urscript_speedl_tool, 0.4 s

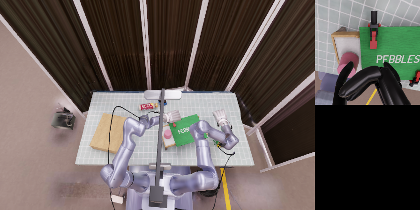R 425 1117 528, -17 98 -3, -16 0 99, 61, tips -34 86 121, -50 135 137, -43 80 79, -55 82 65, -70 76 55. L 111 1147 540, 6 98 -17, 96 -1 28, 60, tips 30 85 123, 51 131 140, 44 69 83, 55 73 67, 70 70 57. Camera 1348, -1 86 51, 100 1 0

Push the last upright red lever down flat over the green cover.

speedl(in_tool([0.000, 0.000, 0.000, 0.00, 0.00, 0.00]), a=5) # right
rq_move(79) # right
set_thumb([0.000, 0.000, 0.000]) # right
set_index([0.000, 0.000, 0.000]) # right
set_middle([0.000, 0.000, 0.000]) # right
set_ring([0.000, 0.000, 0.000]) # right
set_little([0.000, 0.000, 0.000]) # right
speedl(in_tool([-0.003, -0.013, -0.028, 0.00, 0.01, 0.00]), a=5) # left
rq_move(78) # left
set_thumb([0.000, 0.000, 0.000]) # left
set_index([0.000, 0.002, 0.000]) # left
set_middle([0.000, 0.000, 0.000]) # left
set_ring([0.000, 0.000, 0.000]) # left
set_little([0.000, 0.000, 0.000]) # left
